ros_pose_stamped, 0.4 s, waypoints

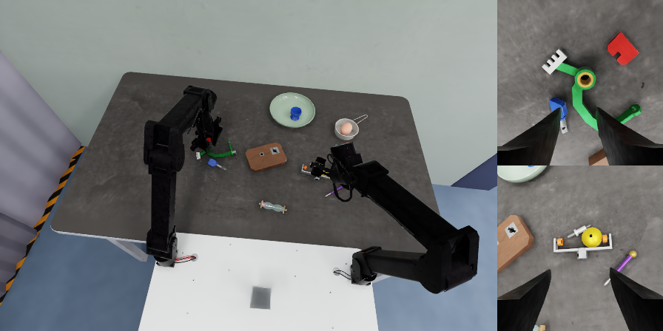R 291 -197 115, 51 10 -86, -21 -95 -23, 70. L 401 224 59, -10 -10 -99, 89 -45 -4, 40. Camera -181 40 911, 52 3 -86, 9 -100 1
right_pose: {position: {x: 0.2914, y: -0.1965, z: 0.1146}, orientation: {x: -0.954, y: 0.133, z: -0.252, w: 0.087}}
right_gripper: {position: 0.0695}
left_pose: {position: {x: 0.4011, y: 0.2238, z: 0.0586}, orientation: {x: 0.847, y: 0.526, z: -0.067, w: 0.016}}
left_gripper: {position: 0.0398}

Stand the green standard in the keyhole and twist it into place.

right_pose: {position: {x: 0.2955, y: -0.1875, z: 0.1264}, orientation: {x: -0.952, y: 0.074, z: -0.272, w: 0.116}}
right_gripper: {position: 0.0698}
left_pose: {position: {x: 0.3987, y: 0.2253, z: 0.0617}, orientation: {x: 0.844, y: 0.532, z: -0.069, w: 0.015}}
left_gripper: {position: 0.0394}
